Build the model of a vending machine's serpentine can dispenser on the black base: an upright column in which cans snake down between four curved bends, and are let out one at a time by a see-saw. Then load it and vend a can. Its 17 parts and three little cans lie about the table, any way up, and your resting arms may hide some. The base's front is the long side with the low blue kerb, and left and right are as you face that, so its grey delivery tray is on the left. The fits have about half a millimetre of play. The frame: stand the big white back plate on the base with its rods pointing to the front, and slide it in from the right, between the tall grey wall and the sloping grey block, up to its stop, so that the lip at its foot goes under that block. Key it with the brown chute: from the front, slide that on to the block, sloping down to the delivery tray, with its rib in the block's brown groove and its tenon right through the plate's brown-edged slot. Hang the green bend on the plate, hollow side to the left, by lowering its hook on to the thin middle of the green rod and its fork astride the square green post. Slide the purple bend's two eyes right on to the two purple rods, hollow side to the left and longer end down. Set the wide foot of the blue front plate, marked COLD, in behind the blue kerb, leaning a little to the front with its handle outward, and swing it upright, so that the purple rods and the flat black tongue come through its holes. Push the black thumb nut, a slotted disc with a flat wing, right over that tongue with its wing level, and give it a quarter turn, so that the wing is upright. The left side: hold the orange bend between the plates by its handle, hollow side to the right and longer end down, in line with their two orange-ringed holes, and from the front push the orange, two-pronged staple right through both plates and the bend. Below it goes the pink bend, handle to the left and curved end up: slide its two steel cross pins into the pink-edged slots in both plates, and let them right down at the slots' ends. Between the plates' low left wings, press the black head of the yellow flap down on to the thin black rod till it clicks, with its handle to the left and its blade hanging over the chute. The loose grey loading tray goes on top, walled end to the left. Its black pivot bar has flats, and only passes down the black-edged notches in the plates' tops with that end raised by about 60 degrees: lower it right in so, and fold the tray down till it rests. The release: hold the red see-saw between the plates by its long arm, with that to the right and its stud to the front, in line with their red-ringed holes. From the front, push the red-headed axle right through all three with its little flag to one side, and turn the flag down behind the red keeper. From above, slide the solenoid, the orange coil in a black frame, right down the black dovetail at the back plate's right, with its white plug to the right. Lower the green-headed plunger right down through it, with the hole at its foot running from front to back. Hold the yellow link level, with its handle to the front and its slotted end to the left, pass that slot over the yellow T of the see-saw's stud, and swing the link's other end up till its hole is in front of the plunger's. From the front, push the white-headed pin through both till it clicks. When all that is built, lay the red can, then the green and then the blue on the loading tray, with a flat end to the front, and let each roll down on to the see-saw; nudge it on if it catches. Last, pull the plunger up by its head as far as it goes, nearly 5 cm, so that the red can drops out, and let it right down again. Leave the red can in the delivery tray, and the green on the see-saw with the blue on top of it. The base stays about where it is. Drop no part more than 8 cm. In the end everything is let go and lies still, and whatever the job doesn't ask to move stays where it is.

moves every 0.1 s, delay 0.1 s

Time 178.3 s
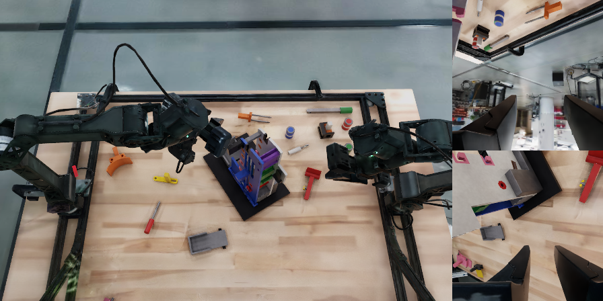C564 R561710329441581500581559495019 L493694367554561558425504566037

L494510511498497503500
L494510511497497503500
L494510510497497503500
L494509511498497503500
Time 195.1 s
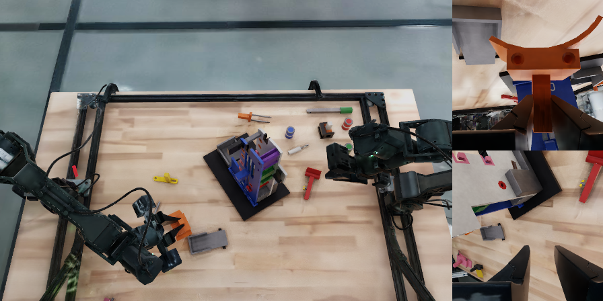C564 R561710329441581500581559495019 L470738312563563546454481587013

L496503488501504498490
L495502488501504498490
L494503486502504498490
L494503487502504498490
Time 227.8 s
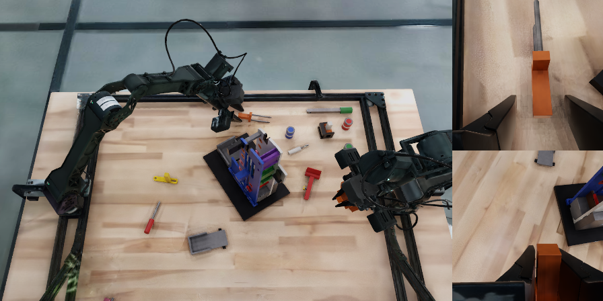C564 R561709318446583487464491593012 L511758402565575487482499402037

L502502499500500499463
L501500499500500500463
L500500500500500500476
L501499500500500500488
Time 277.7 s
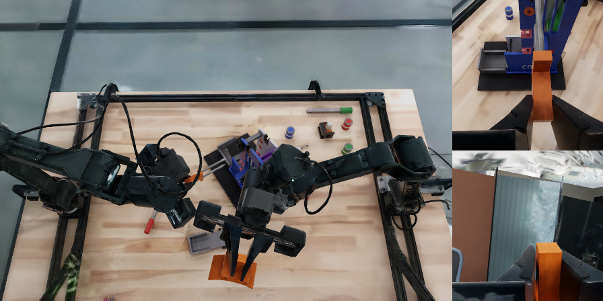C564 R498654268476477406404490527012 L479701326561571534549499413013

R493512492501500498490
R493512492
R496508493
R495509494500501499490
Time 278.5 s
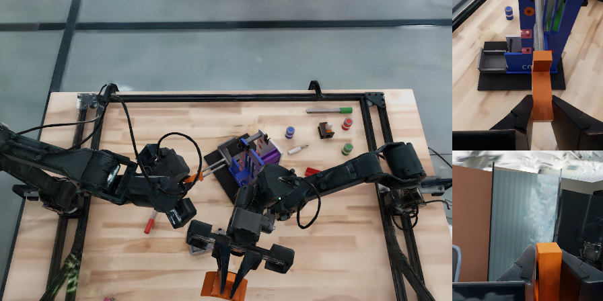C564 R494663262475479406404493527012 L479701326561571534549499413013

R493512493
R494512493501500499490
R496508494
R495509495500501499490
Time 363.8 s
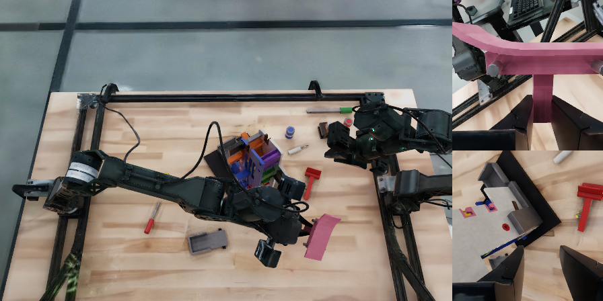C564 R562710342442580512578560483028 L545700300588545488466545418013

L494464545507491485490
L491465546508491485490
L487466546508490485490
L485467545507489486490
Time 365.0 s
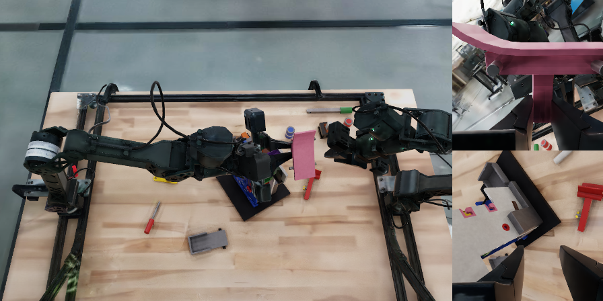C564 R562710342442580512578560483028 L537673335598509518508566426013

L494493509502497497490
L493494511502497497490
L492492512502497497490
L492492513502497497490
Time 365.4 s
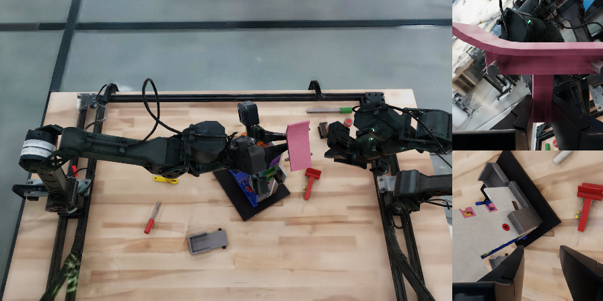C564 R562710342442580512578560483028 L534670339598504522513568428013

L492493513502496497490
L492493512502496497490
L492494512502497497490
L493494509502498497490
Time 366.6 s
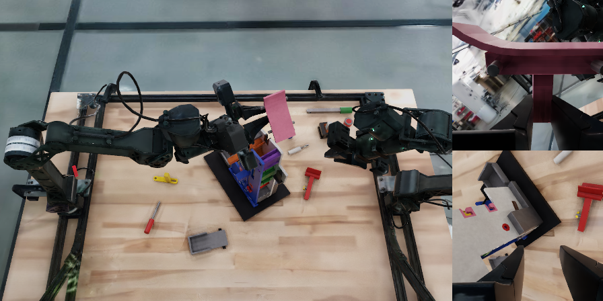C564 R562710342442580512578560483028 L524663353594491534530571436013

L492496509502497498490
L490496510502497497490
L489496511502497497490
L489496511502496498490
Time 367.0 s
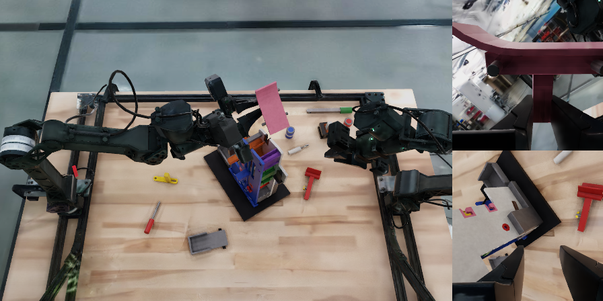C564 R562710342442580512578560483028 L521661356592487537534572439013

L489496511502496498490
L489496511502496498490
L490496510502497498490
L491496509502497498490
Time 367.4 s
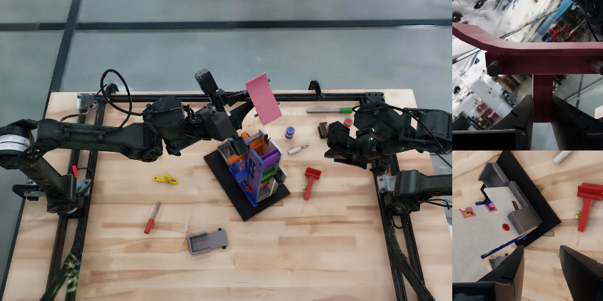C564 R562710342442580512578560483028 L516659361590483541539572443013

L490497509502497498490
L489497509502497498490
L488497510502497498490
L488498511502496498490
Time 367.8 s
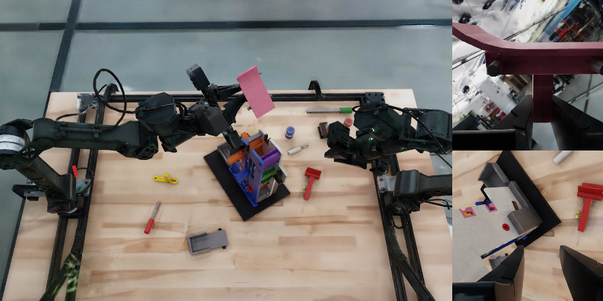C564 R562710342442580512578560483028 L512658365588480544543573447013

L488498510503496498490
L488497510503496497490
L488498510502496498490
L490498508502497498490
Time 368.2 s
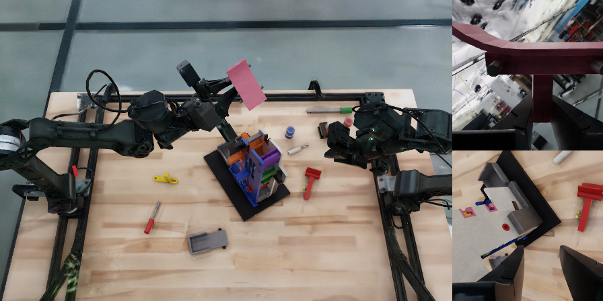C564 R562710342442580512578560483028 L507657369585476548548573452013

L490499508502497498490
L489501509502496499490
L488501509503496499490
L487501509503496499490
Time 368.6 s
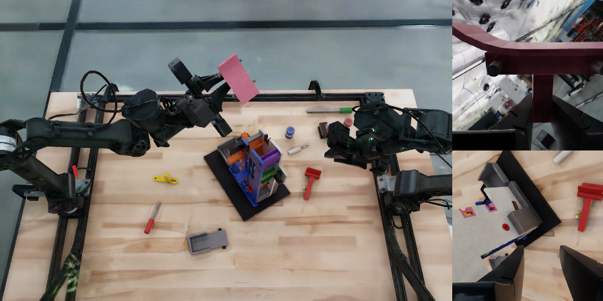C564 R562710342442580512578560483028 L503657372582473551552574456013

L488501509503496498490
L488501510503496498490
L488501509503496499490
L490501507502497499490
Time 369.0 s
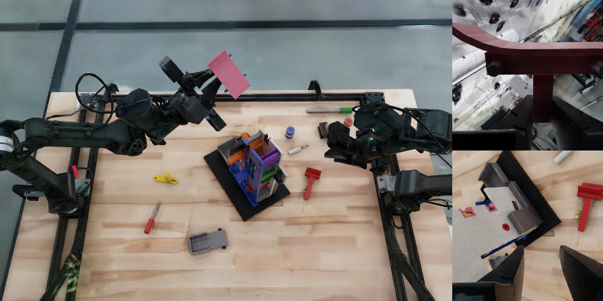C564 R562710342442580512578560483028 L498657376578469554556574462013

L491505508502496500490
L492509508503496501490
L492511508503496501490
L493510508503496501490
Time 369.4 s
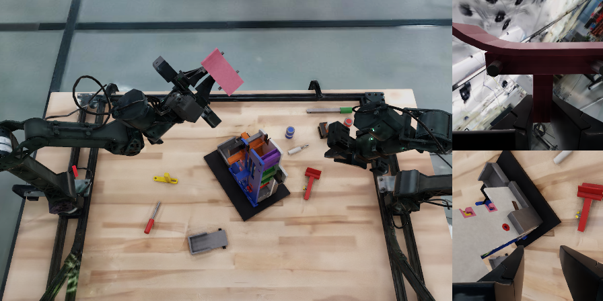C564 R562710342442580512578560483028 L494659379576467557557576468013

L493510508503496501490
L493511508503495501490
L492511509504495501490
L495508506502497501490
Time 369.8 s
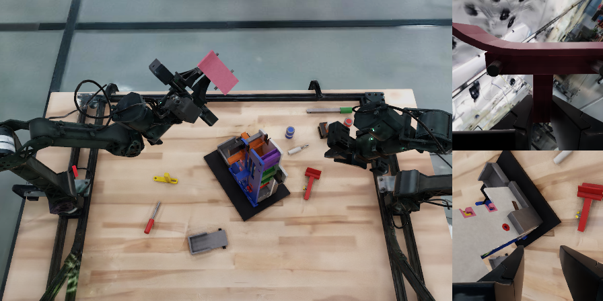C564 R562710342442580512578560483028 L491663382573465559558577474013

L498509505502498502490
L501512502502499502490
L501515503502498503490
L500515503501498503490
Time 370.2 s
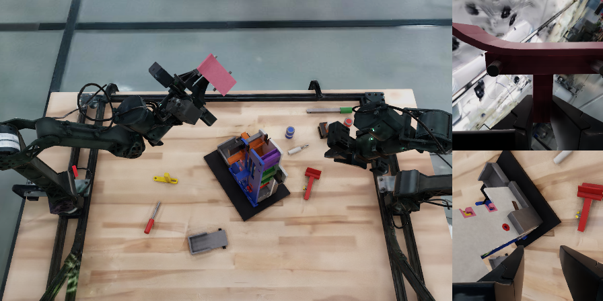C564 R562710342442580512578560483028 L490667384572465561557579478013

L500515504501498503490
L501514504502498502490
L501515503502498502490
L500513503501498502490
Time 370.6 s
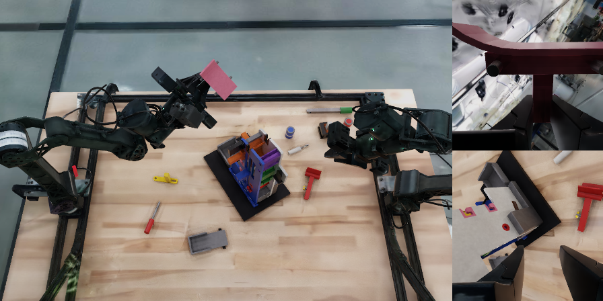C564 R562710342442580512578560483028 L491673385571467561554582481013

L501512501500499503490
L503514500
L504515499500500503490
L504514500
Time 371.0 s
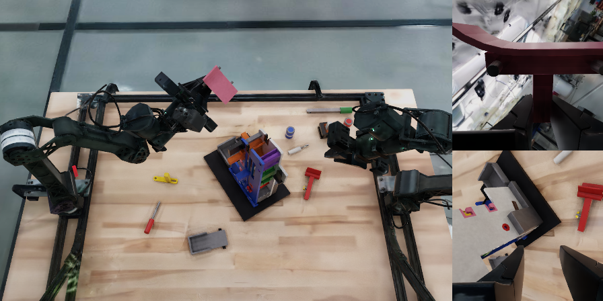C564 R562710342442580512578560483028 L491678386572469562552584482013

L504514500500500503490
L503515500500500503490
L503515499501500503490
L503513499
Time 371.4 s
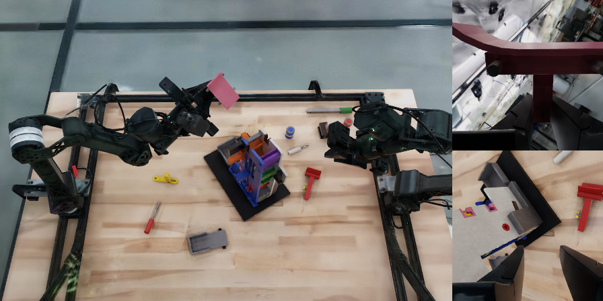C564 R562710342442580512578560483028 L493684386573472562548586482013

L504512498500500502490
L504513498499500503490
L504514497499500503490
L504514497499500502490
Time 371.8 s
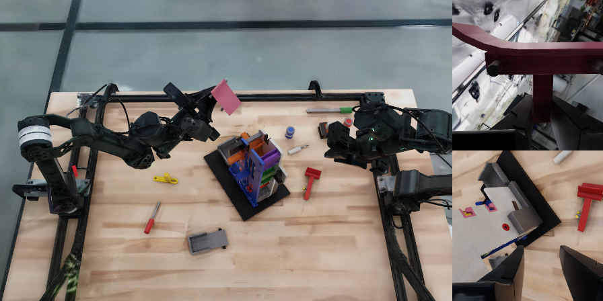C564 R562710342442580512578560483028 L494689385574474562545587482013

L505515497499501502490
L504514497499501502490
L504514496499501503490
L504512498
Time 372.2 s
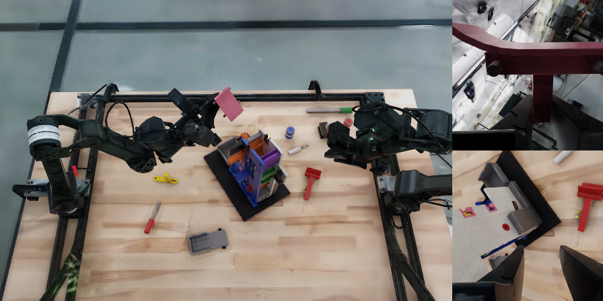C564 R562710342442580512578560483028 L496695383575477562542588480013

L504512497499500502490
L504513496498501502490
L504513495
L504514495498501502490
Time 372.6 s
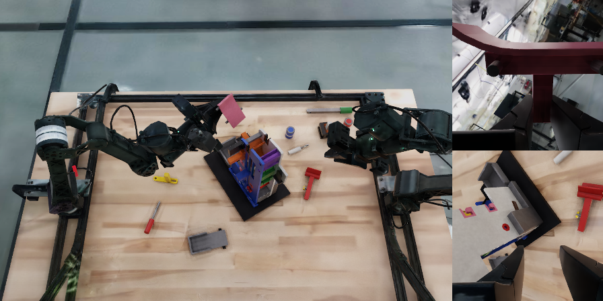C564 R562710342442580512578560483028 L498700382576481561540589478013

L504514495498501503490
L504514496498501503490
L504514496
L503512496499500502490
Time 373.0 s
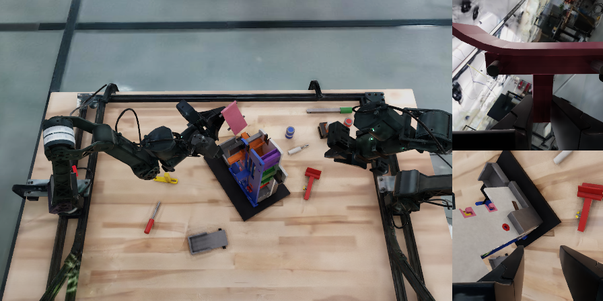C564 R562710342442580512578560483028 L499706380578485560536590475013

L503511496499501502490
L503512495499501502490
L503514495498501502490
L504514494
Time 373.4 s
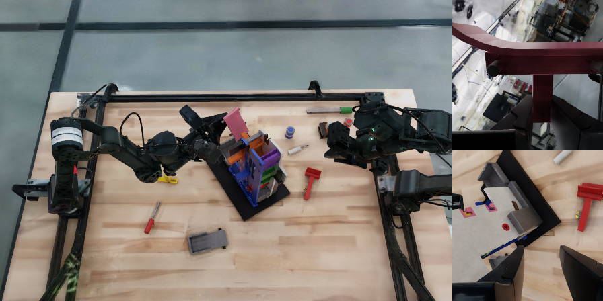C564 R562710342442580512578560483028 L501711378579488560534590474013

L503514494498501502490
L503513494498501502490
L504512494498501502490
L503511496
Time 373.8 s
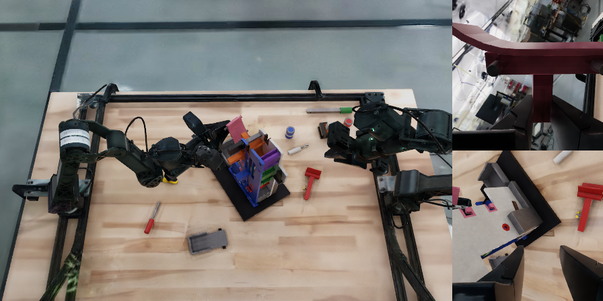C564 R562710342442580512578560483028 L502716375580492559531591471013

L502509497499501502490
L501509496
L502509495
L501510496499500502490
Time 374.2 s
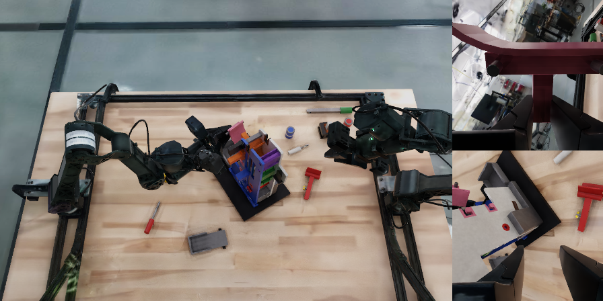C564 R562710342442580512578560483028 L503720374581494558529591469013

L501507497
L501507497
L501506497499501501490
L501505498
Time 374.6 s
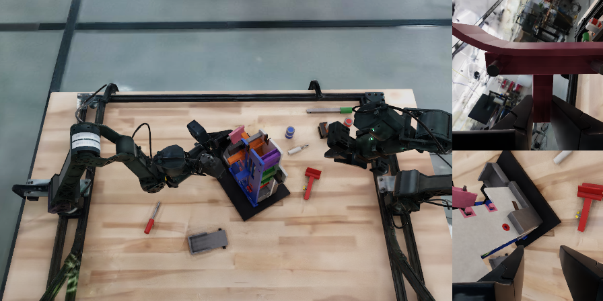C564 R562710342442580512578560483028 L503723372581496558527591468013

L501504498
L500503499
L501503498
L501504498500500501490
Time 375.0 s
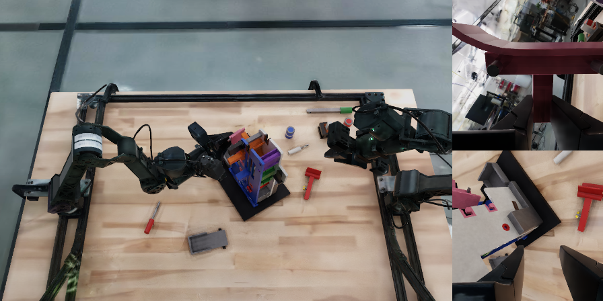C564 R562710342442580512578560483028 L504725371582497557526591467013

L501505498
L500505498499501501490
L501505497
L501504498
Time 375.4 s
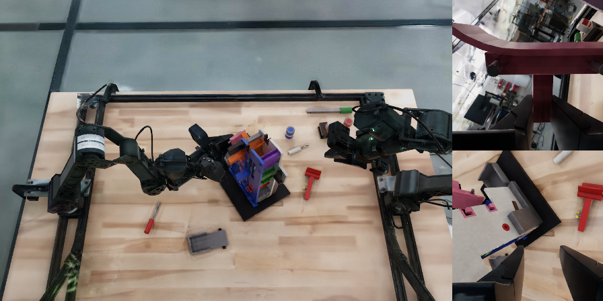C564 R562710342442580512578560483028 L504727371582499557525591467013

L501504498500500501490
L500504498
L500504498
L500503500
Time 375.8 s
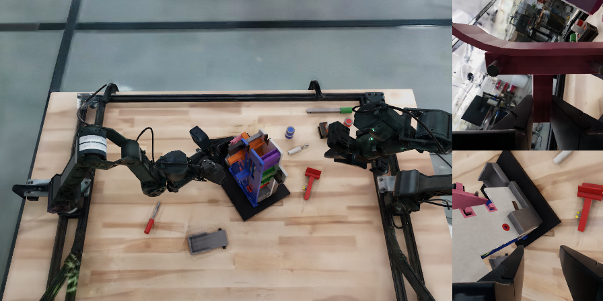C564 R562710342442580512578560483028 L504728369583500556524591466013

hold
hold
hold
L501499499499500501490
L503498498497500501490
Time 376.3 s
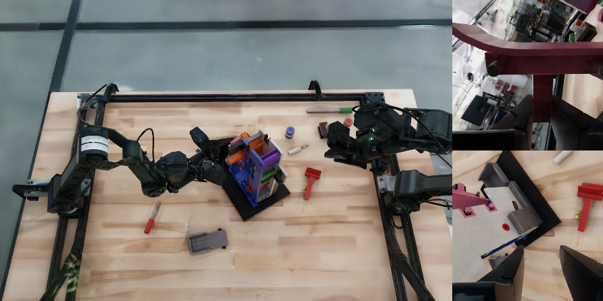C564 R562710342442580512578560483028 L504729369583500556523591466013

L504498498
L502499497
L501499495
L501499495
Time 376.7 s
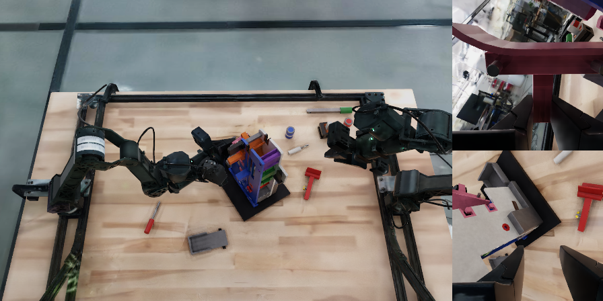C564 R562710342442580512578560483028 L505729368583502556523590464013

L500499495
L501499497500501500490
L502500498500503501490
L503500499500504500490
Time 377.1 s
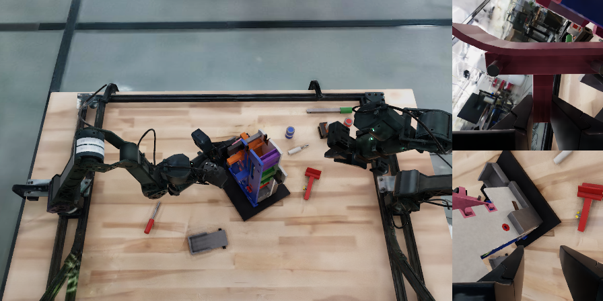C564 R562710342442580512578560483028 L505729367583502556523590464013

L503499500500504500490
L503500498500504500490
L504500497500504500490
L504499497500504500490
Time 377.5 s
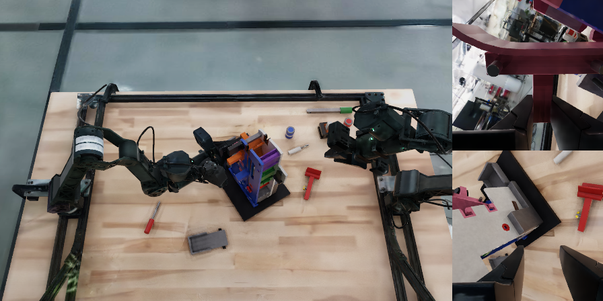C564 R562710342442580512578560483028 L507729367585502552520590462013

L504501497
L503502496
L502502497
L502502497
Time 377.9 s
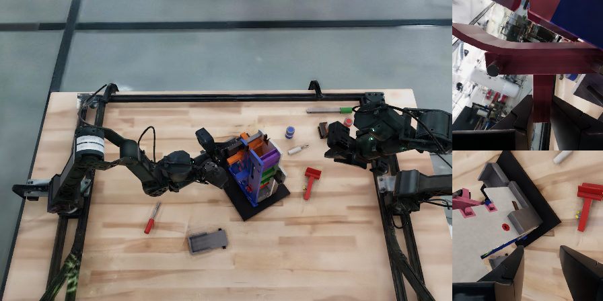C564 R562710342442580512578560483028 L508729365587502549519590462013

L502502497
L502501498
L502500498
L503500496
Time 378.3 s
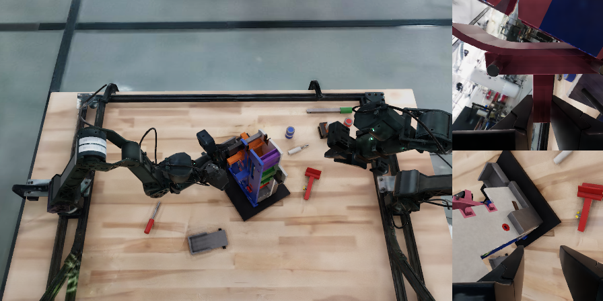C564 R562710342442580512578560483028 L509730364587502549519590462013

L502500496
L502499496501500500490
L502500496
L503500496
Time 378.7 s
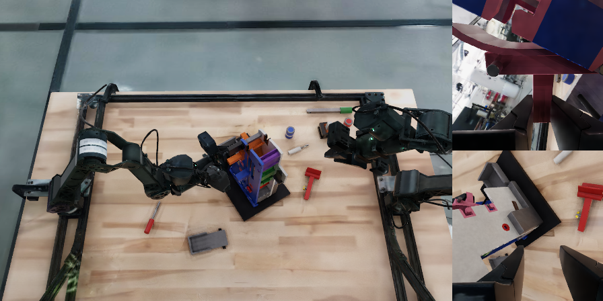C564 R562710342442580512578560483028 L510730363587502549519591462013

L502498497505500503490
L502497497508500505490
L501495498510500506490
L501496497510500506490
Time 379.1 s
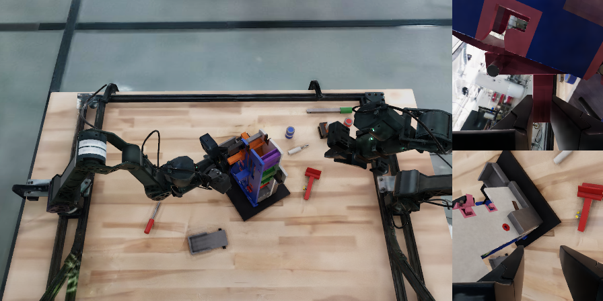C564 R562710342442580512578560483028 L510729362587502550515594469013

L501496497510500506490
L500500500500500500490
L500500500500500500490
L501500498
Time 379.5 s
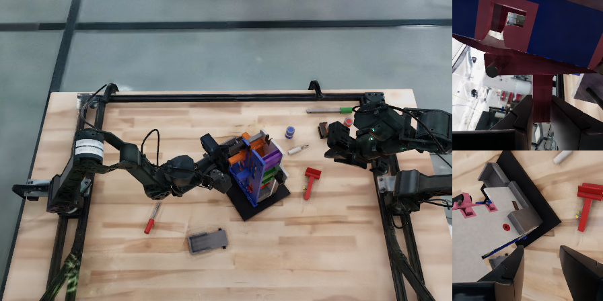C564 R562710342442580512578560483028 L510728363586503551511596476013

hold
L501500498
L501500498
L502499496502501501490
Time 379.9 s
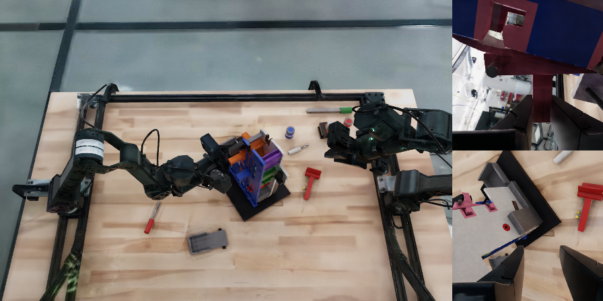C564 R562710342442580512578560483028 L510728363585503552510597478013

L502498495503502502490
L503498494504502502490
L500500500500500500490
L500500500500500500490
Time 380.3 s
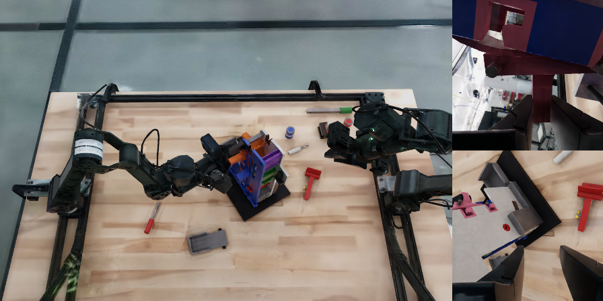C564 R562710342442580512578560483028 L510727363585503553509598480013

L500500499
hold
hold
hold
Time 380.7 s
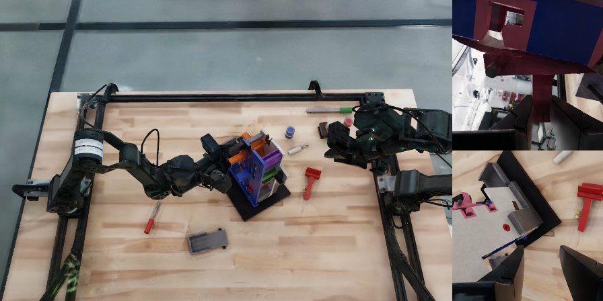C564 R562710342442580512578560483028 L510727363585503552509598480013

L500502498497501498490
L500504498493501496490
L501504498492502495490
L501504499491501495490
L500504500491501495490
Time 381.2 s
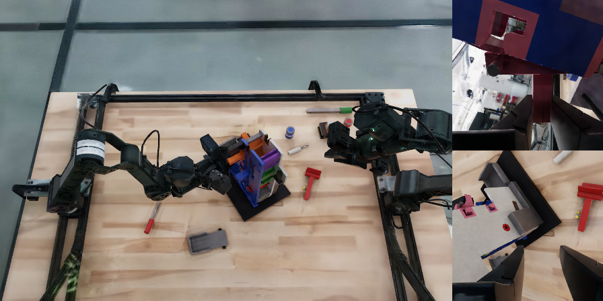C564 R562710342442580512578560483028 L510728362587502550513595472013

L500504501491501494490
L499503502495500496490
L498501502
L498501502
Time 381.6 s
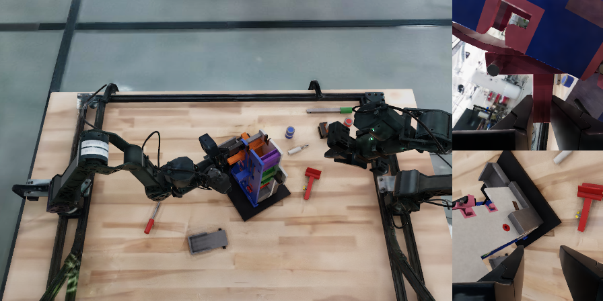C564 R562710342442580512578560483028 L510729362587502549519591463013

L499501502
L499501502
L499501502
L499501502
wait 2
L500500500502500501490
L500499499504500502490
L500499498505500503490
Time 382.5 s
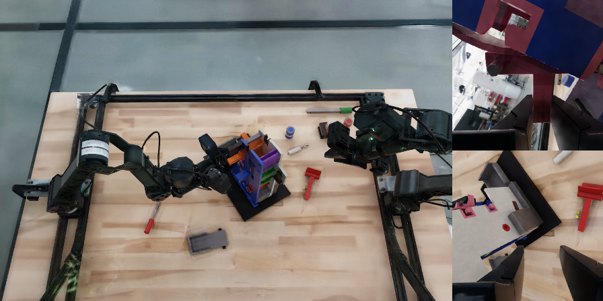C564 R562710342442580512578560483028 L510729362587501549519592464013

L500498498506500503490
L501498498506500503490
L500498498506500504490
L501498497507500504490
